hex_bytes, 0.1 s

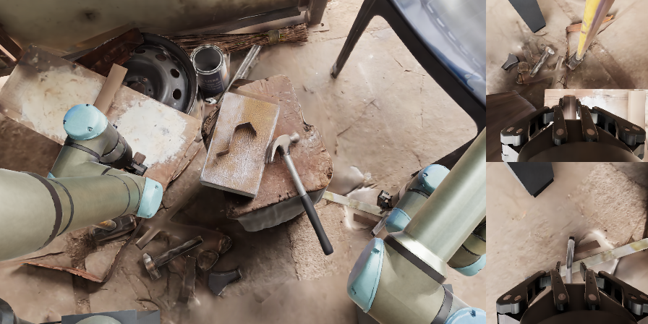R 410 1234 152, -6 99 -15, -79 4 61, 46. L -335 1026 252, 1 100 -7, -89 4 46, 31. Camera 911, -3 97 26, 100 3 0

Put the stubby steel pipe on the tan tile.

80580681080080080079C81180382A800800800FE9
